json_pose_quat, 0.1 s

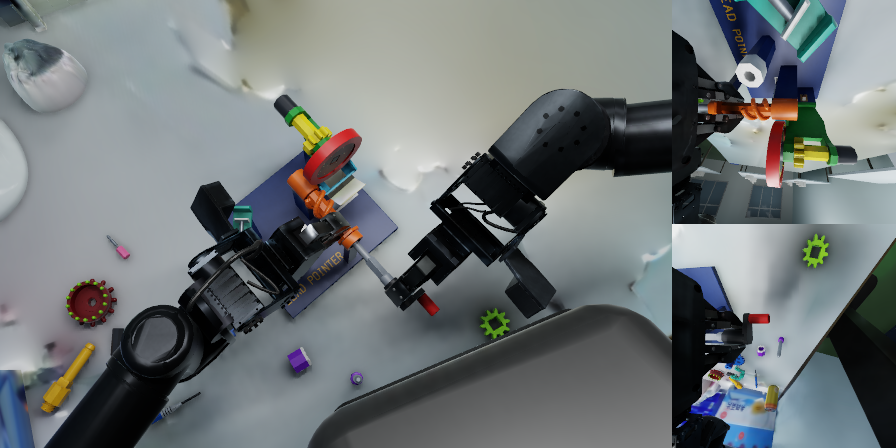R 227 -81 145, -21 59 -78, -27 73 63, 23. L 340 -24 147, 26 -73 -63, 21 -60 77, 19. Camera 164 42 907, 23 -9 -97, -36 -93 0
{"right": {"position": [0.227, -0.081, 0.145], "rotation": [0.057, 0.164, -0.928, -0.329], "gripper": 0.023}, "left": {"position": [0.340, -0.024, 0.147], "rotation": [0.422, 0.891, 0.150, 0.072], "gripper": 0.019}}

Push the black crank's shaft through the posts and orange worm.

{"right": {"position": [0.233, -0.079, 0.145], "rotation": [0.053, 0.162, -0.929, -0.328], "gripper": 0.000}, "left": {"gripper": 0.000}}
